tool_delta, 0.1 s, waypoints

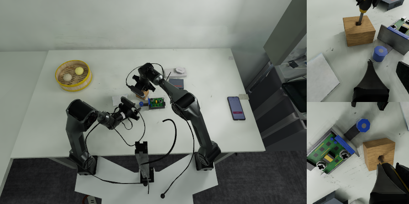R -50 878 593, -11 98 18, -84 -19 51, 23. L -89 941 499, 54 52 67, 78 0 -63, 41. Camera 972, 1 87 50, 100 -1 0

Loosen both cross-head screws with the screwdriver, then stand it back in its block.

R499503488497499500477 L500500500500500501502
